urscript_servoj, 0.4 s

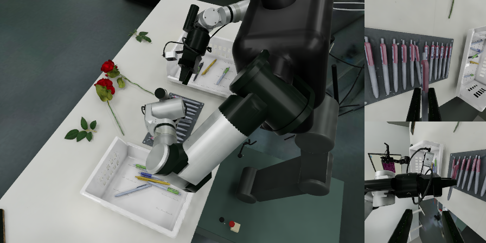R joints -27 -50 28 -117 -89 52 -56, 267 -32 258, 3 85 -53, -2 -53 -85, 46. L joints -48 48 -62 -102 56 46 27, 281 47 112, 8 -49 -87, 2 -87 50, 9. Camera 38 609 1007, 19 -52 -84, -94 -35 0
servoj([-0.4667, -0.8669, 0.4833, -2.0369, -1.5483, 0.9143, -0.9762]) # right
rq_move(119) # right
servoj([-0.8330, 0.8369, -1.0781, -1.7874, 0.9704, 0.7957, 0.4783]) # left
rq_move(227) # left

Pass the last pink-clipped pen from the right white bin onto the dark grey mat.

rq_move(117) # right
servoj([-0.9908, 0.7550, -1.3792, -1.5997, 0.6413, 0.9607, 0.2218]) # left
rq_move(255) # left
